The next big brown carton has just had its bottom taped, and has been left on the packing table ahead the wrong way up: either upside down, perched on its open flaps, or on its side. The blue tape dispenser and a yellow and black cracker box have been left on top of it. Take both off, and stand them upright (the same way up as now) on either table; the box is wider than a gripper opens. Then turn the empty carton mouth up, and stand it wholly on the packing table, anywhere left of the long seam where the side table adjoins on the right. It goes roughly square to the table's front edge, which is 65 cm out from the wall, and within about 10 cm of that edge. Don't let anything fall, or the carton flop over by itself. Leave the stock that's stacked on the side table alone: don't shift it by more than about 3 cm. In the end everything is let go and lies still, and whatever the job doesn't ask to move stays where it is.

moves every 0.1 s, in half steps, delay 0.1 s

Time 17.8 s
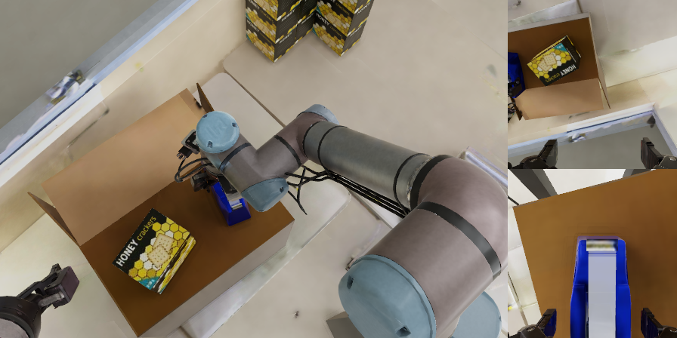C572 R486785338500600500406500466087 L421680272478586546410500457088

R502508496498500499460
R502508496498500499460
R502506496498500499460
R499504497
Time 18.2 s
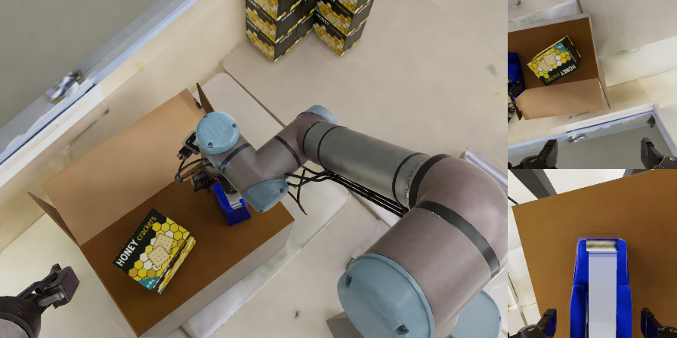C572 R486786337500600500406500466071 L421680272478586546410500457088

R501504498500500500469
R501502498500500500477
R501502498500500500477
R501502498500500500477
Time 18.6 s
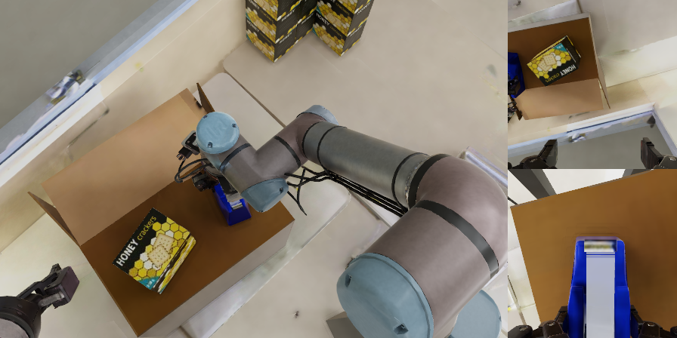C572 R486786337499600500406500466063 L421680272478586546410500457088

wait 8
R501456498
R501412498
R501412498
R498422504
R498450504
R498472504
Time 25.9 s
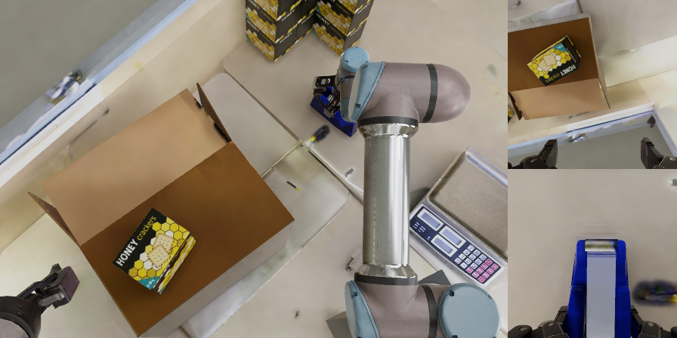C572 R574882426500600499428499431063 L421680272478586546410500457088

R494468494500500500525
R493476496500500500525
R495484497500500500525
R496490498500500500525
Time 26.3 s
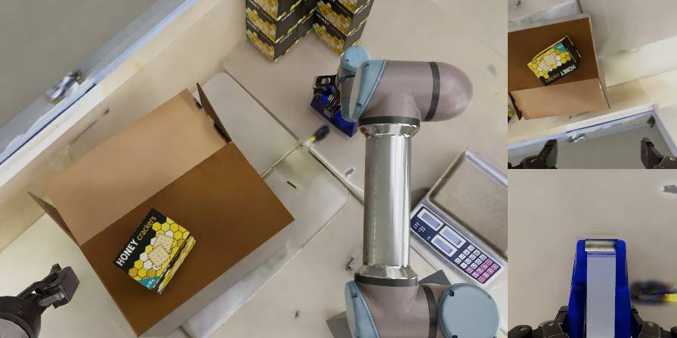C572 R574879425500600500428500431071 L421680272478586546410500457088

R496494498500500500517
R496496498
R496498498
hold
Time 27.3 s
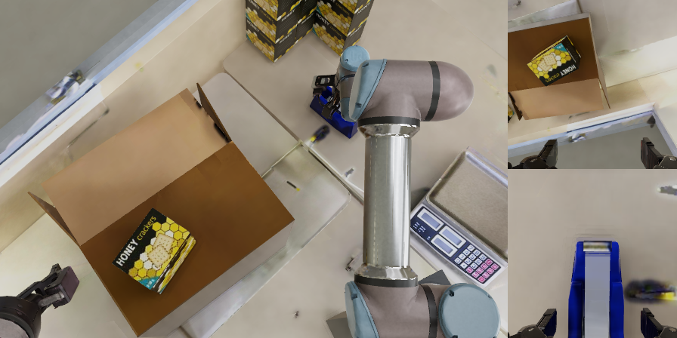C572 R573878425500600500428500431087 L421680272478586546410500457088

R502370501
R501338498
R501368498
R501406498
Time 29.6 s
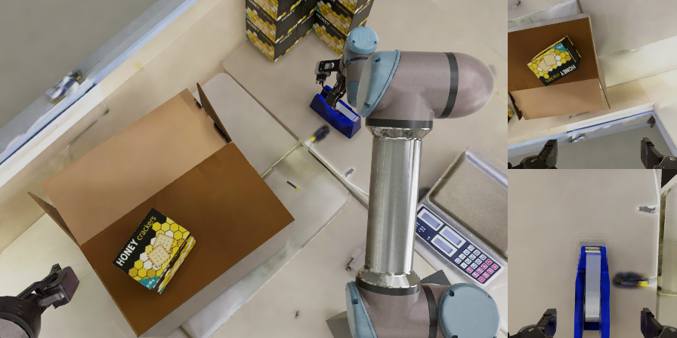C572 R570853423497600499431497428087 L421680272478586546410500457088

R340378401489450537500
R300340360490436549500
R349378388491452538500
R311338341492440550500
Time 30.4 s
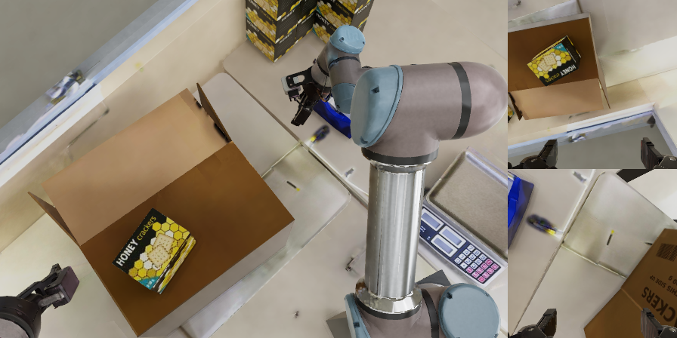C572 R529820392465592483476473407087 L421680272478586546410500457088

R377376351498458542500
R361350313498452551500
R397386357500464538500
R391372334500462543500
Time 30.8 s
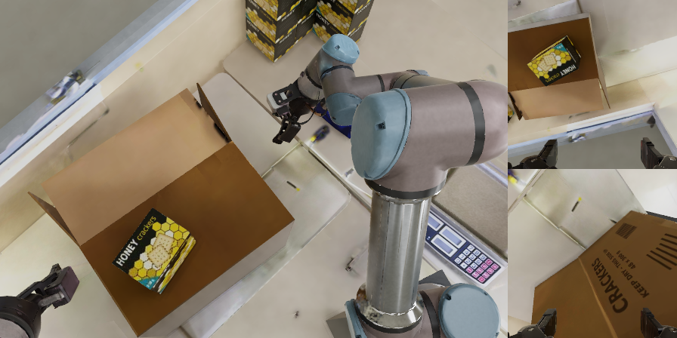C572 R513803373452584474500470405087 L421680272478586546410500457088

R399376336500464543500
R415392353500470538500
R440422391501478528500
R464452431500488518500
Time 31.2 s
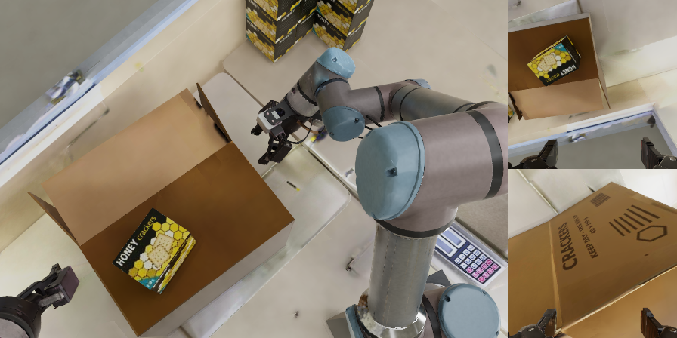C572 R501789355443575467518472406087 L421680272478586546410500457088

R480474460500494509500
R491486479
R495494488
R497496494
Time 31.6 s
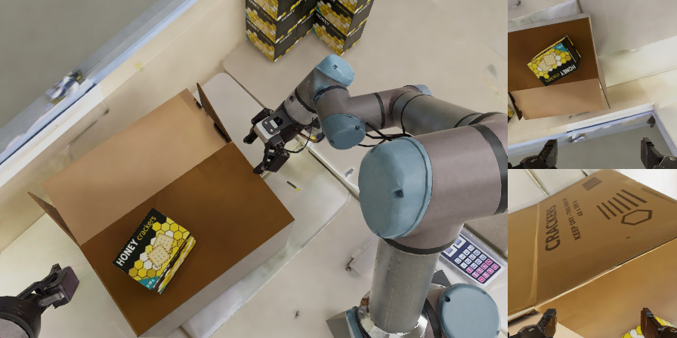C572 R499786351441573466521473406087 L421680272478586546410500457088

R498498495
hold
hold
hold
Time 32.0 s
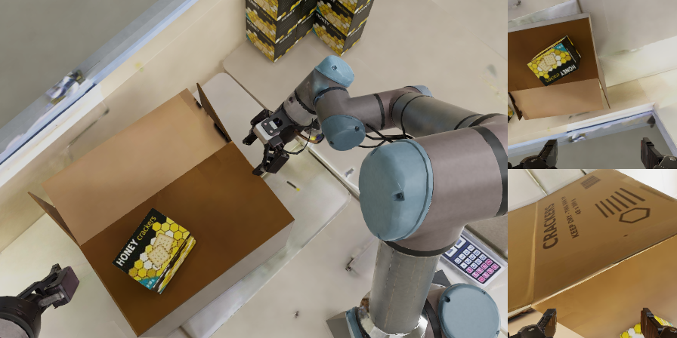C572 R499786350440572465521473406087 L421680272478586546410500457088

R484498492504490502500
R441488466513466505500
R383474427524434510500
R329460382535402516500
R296450342541382522500
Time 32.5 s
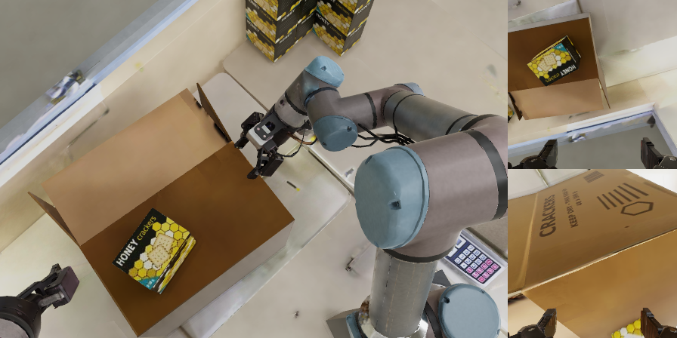C572 R490784345445573460538479410087 L421680272478586546410500457088

R336458365534402518500
R348458360531406519500
R383466384523426517500
R418476416515448510500
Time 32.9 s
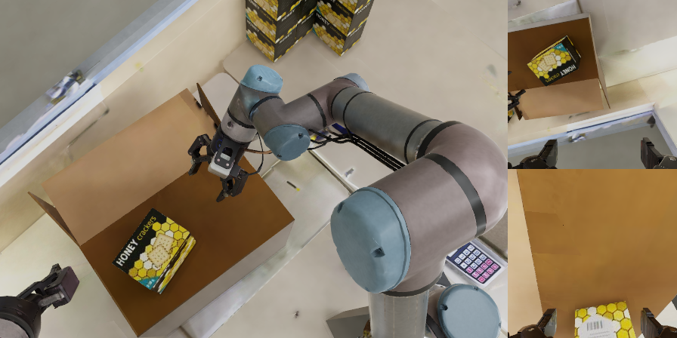C572 R469779327459576450573495432087 L421680272478586546410500457088

R449484446510468507500
R472492472505482503500
R487498486502492501500
R493500496
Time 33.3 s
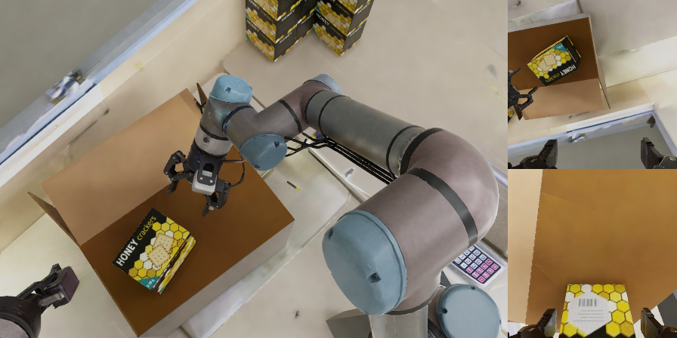C572 R463776321463577448582500443087 L421680272478586546410500457088

hold
hold
hold
hold
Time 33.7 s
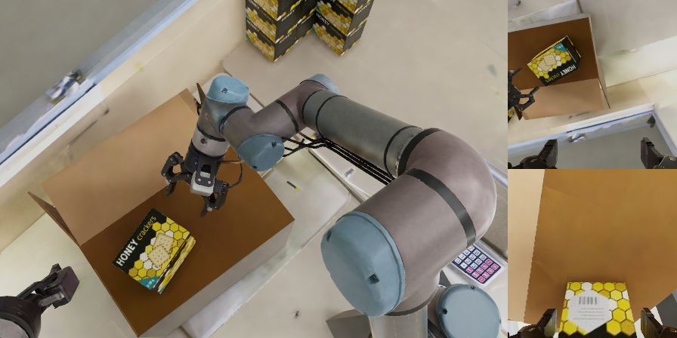C572 R463777320464577447582500443087 L421680272478586546410500457088

L500506504
L501522516498506499500
L503548533494514499500
L504582552490524497500
L505616568487534495500
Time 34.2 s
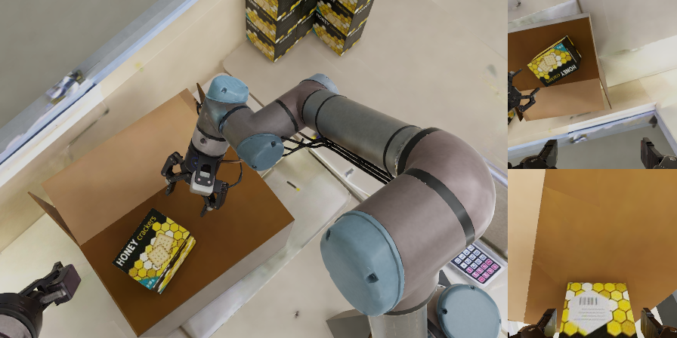C572 R463777321464577447582500443087 L421684274480587546408499460088

L503650579486542493500
L502680582487550491500
L501708580488558489500
L500728568490564488500
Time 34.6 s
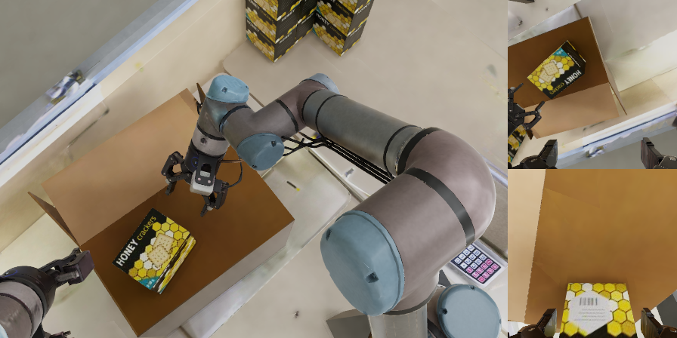C572 R463777321464577447582500443087 L422702284491590543402500478088

L502744551496568486500
L505750530501570485500
L510748507507570483500
L515740485513568484500
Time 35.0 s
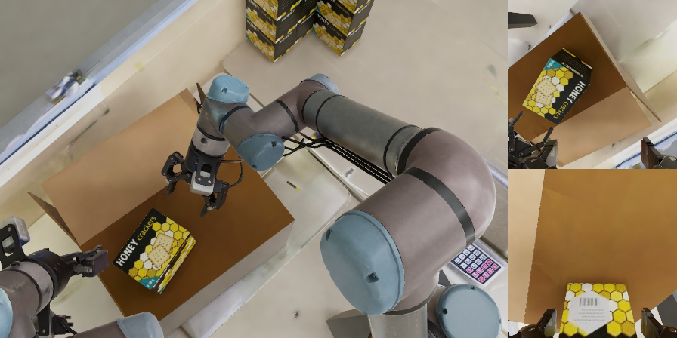C572 R463777321464577447582500443087 L422732290508591541400506506088

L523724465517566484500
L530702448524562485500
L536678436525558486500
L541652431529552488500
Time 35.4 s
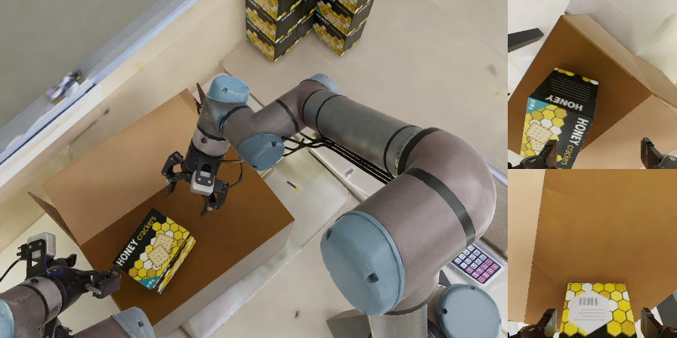C572 R463777321464577447582500443087 L425758286526586543406511534088

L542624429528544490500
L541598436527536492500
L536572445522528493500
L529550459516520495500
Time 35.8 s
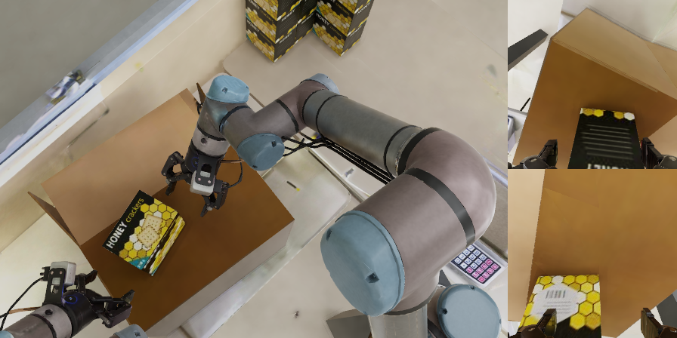C572 R463777321464577447582500443087 L429773278537580547415510551088

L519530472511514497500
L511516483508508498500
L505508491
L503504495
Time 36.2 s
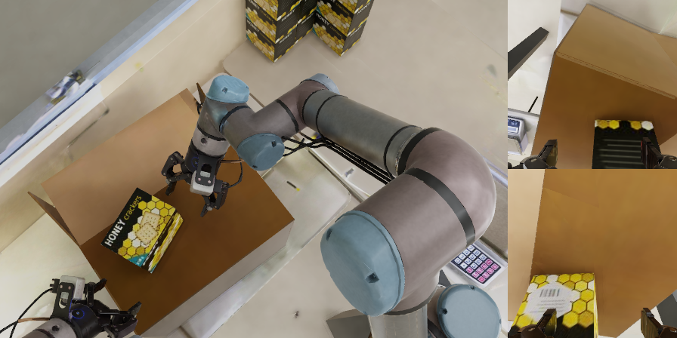C572 R463777321464577447582500443087 L432776275541577549418508556088

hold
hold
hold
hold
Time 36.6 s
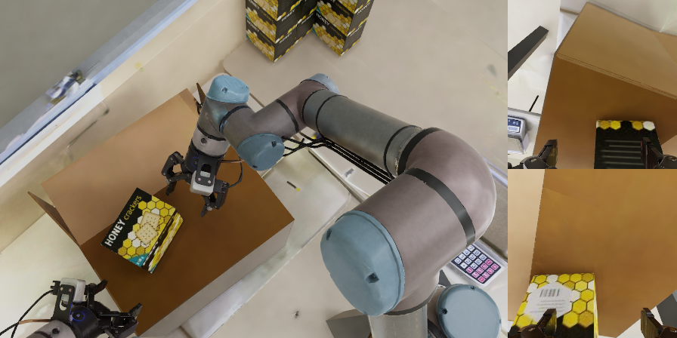C572 R463777321464577447582500443087 L432777275541577549418508557088

hold
hold
R492500507500498500460 L496500512499498502460
R482500513500496500460 L494498524499496502460
R472500519500494500460 L490498536499494502460
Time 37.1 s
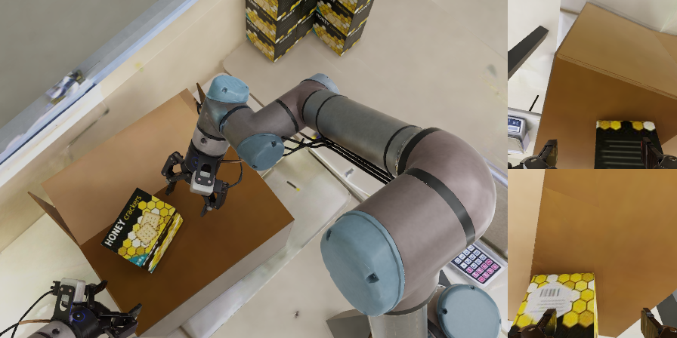C572 R462776321464577447583500443087 L432777275541577549418508556087

R466500525500494500490 L488498544500494500490
R464500526500494500474 L487498545500494500474
R471500521500494500490 L490498536500496500489
R474500520 L490498536500496500500
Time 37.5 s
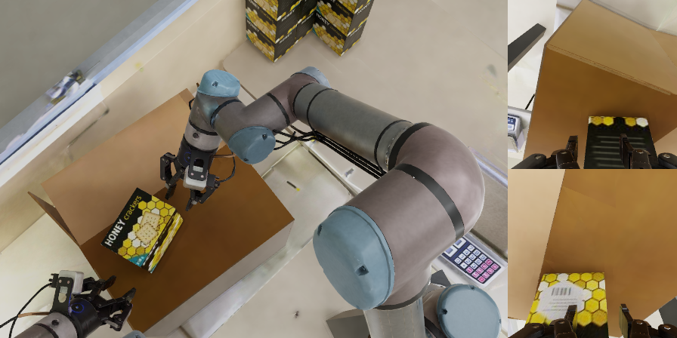C572 R458776324465577446584500446047 L430776280540577550416508554048

R475502518 L491498534500496500500
R474502520500496500500 L491498534
R475502518 L491498534500496500500
R476502519500494500500 L490498531500496500500
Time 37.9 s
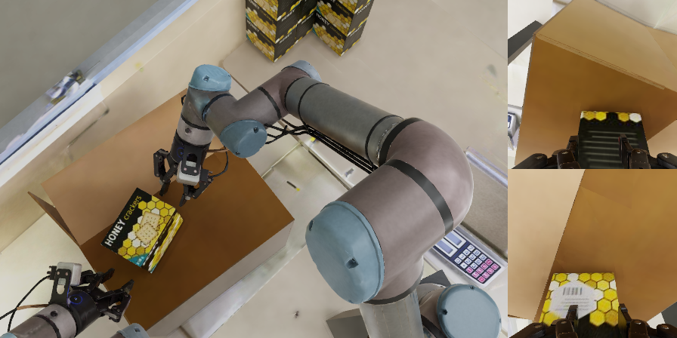C572 R455776326466577446585500447045 L429776284539577551415508553046

R477500517 L492500528
R481500515 L493500526500496500500
R482500513 L494500524
R484502512500496500500 L495498522499496502500
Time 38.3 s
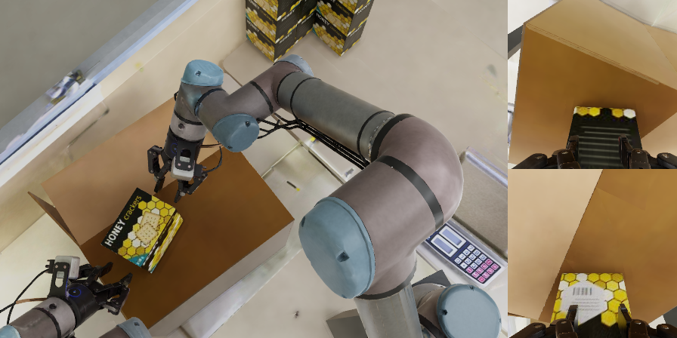C572 R453776328467577445586501449045 L428776287538577551415508551046

R488502510 L495498518
R489502503 L499498515
R492502498 L501500514
R492502494 L504500514
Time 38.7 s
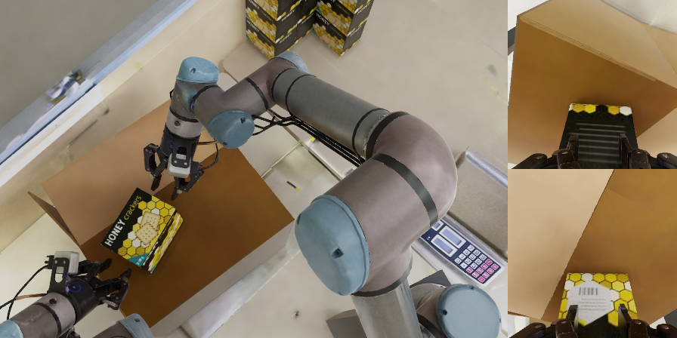C572 R451776329467577445586501450045 L428776289537577552414508550046

R493502492 L504500514
R493502492 L505500512
R495502493 L505500512
R495502493 L503500511
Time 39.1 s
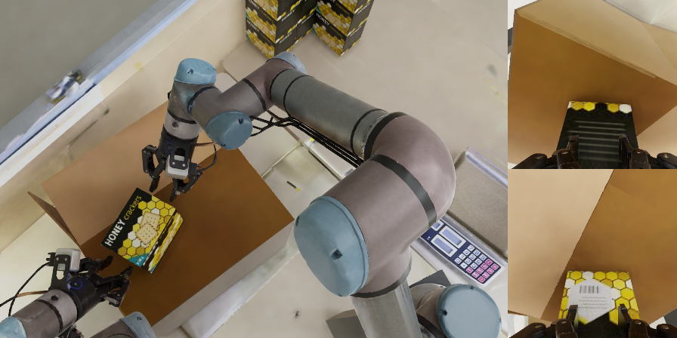C572 R450776328468577445587501450045 L429776290537577552414508550046

R495502493 L504500509
R497502494 L502500508
R498502492 L502500508
R498502492 L504498509
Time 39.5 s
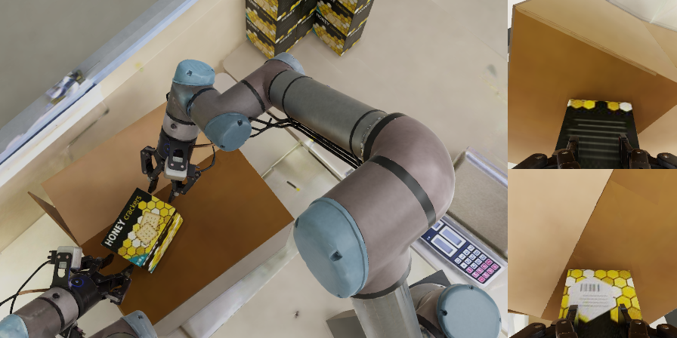C572 R450776327468577445587501450045 L429776291537577552414508550046

R498502492 L504498509
R496502491 L504498509
R496502491 L504500509
R495502493 L504500509
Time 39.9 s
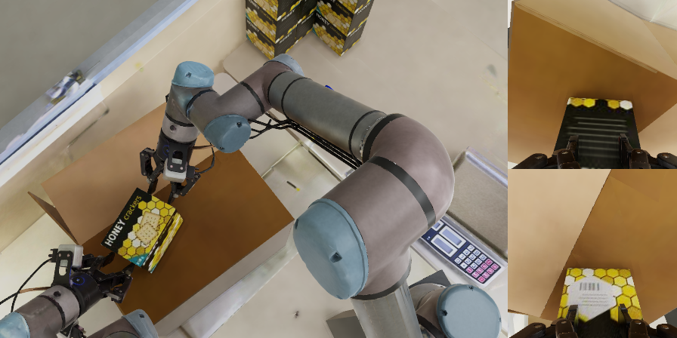C572 R449776326468577445587501450045 L430776292537577552414508550046

R495500493 L504500509
R497500494 L502500508
R498500495 L502500505
L502498505
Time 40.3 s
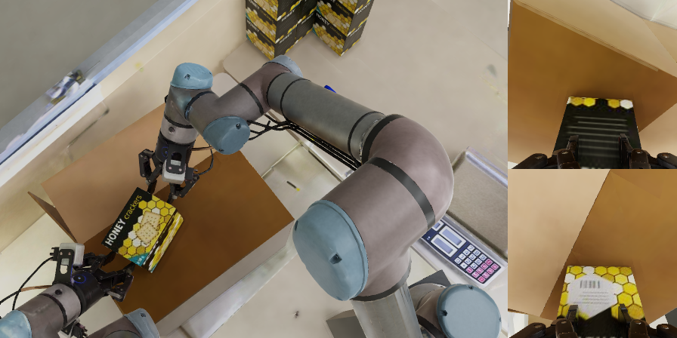C572 R449776326468577445587501450045 L430776292537577551414508550046

L500498504
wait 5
L503498504
R498500495 L502498505
R498500495 L502498505
R498500495 L502498505
R500500496 L502498505
R500500496 L502498505
R500500496 L503498504
R500500496 L503498504
R500500496 L503498504
R500500496 L501498503
R500470496 L501468503
R500440496 L501438503
R500442496 L501438503
R497452496 L500448504
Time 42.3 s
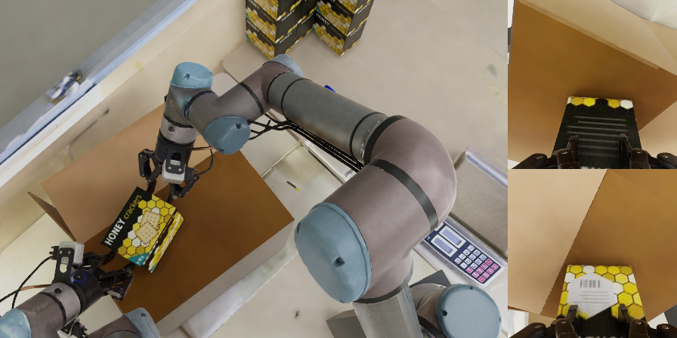C572 R449772325468577445586501450045 L430773293537578551414508550046

R497470496 L500466504
R497484496 L500480504
R497492496 L500488504
R499496497 L500492504
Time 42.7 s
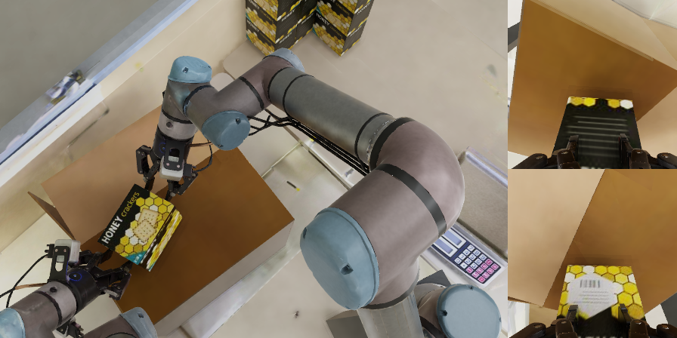C572 R449769325468577445586501450045 L430769293537578551414508550046

R499496497 L500494504
R499498497 L500494504
R510498503500502500500 L509494514
R518498509500504500500 L517494520503504499500
R528498515500506500500 L525494529503506499500
R535500519500508500500 L530494534503508499500
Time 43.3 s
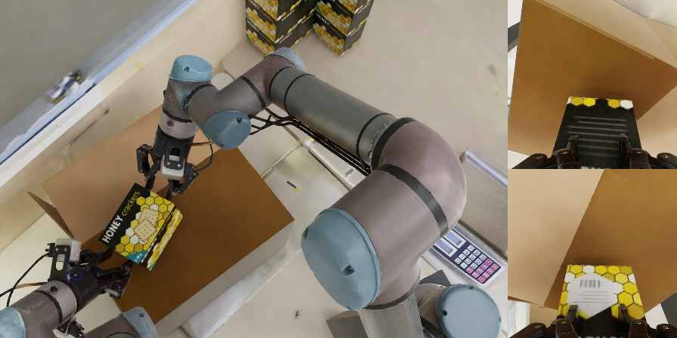C572 R450769326467577445586501449045 L431769294537577551414508550046

R541500522498508499500 L533496536500508500500
R542500522498508499500 L535494537500508500500
R542500522498508499500 L535494537500508500500
R535500519500506500500 L531496532502508501500
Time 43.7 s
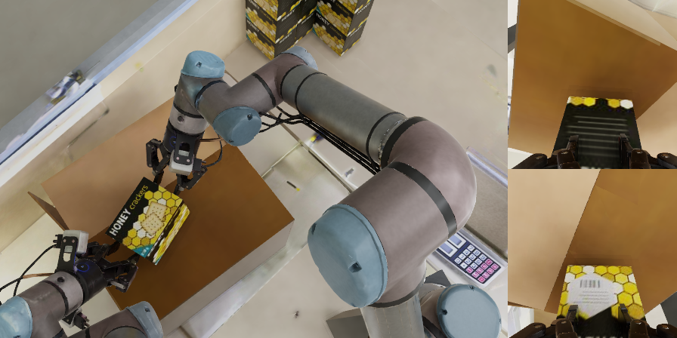C572 R455769329465577446584500446045 L435769297539577550416509553046

R536500517500506500500 L531496532502508501500
R536500517500506500500 L531496532502508501500
R538498518500508500500 L534496534502508501500
R540498519500508500500 L536494535502508501500
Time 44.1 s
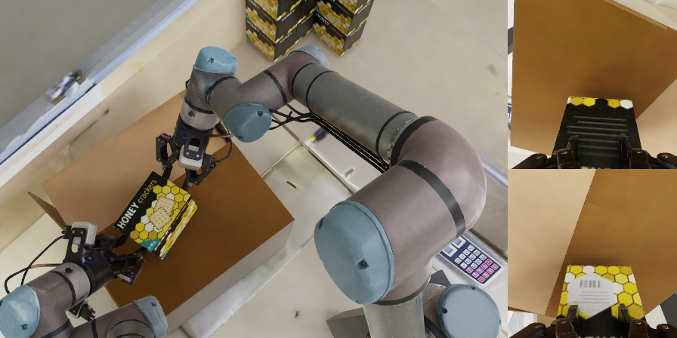C572 R459769332464577448583500444045 L438769301541577549417508556046

R542498520499508502500 L536494535500508500500
R542500520497508501500 L537494538501508498500
R542500520497508501500 L537494538501508498500
R535500516497506501500 L531496532501508498500
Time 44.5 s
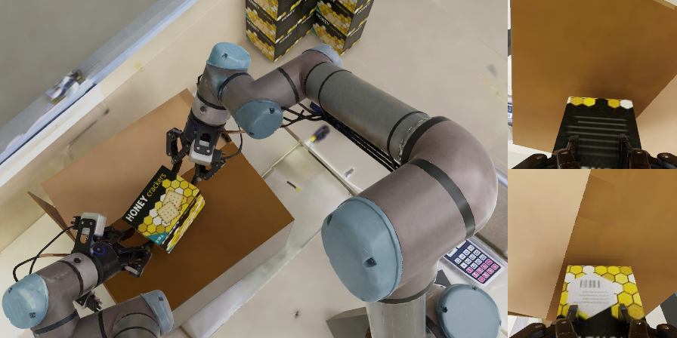C572 R464769335462577449581501441045 L442769304542577547419508558046

R535500516498506499500 L533496531502508501500
R536498517500506500500 L533496531502508501500
R539498516500508500500 L535494532502508501500
R541498517500508500500 L537494533502508501500
